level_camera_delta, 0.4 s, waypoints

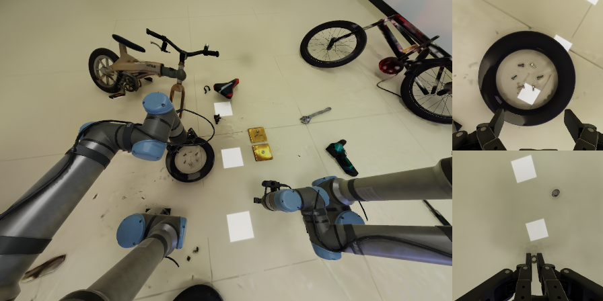R 226 769 -5, 1 100 -1, 99 -1 -12, 11. L -192 604 258, 0 100 0, 80 0 60, 88. Camera 807, 3 93 37, 100 -3 0

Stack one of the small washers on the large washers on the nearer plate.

R522480640500497500489 L500500500
